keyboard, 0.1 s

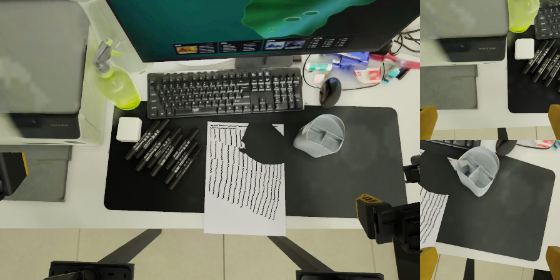R 295 407 -13, 3 87 49, 97 -15 21, 90. L -344 357 42, 1 88 47, 100 1 -3, 94. Camera 672, -2 98 19, 100 2 0

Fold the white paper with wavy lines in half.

R> a11 f8 s6 q2 l2 x1
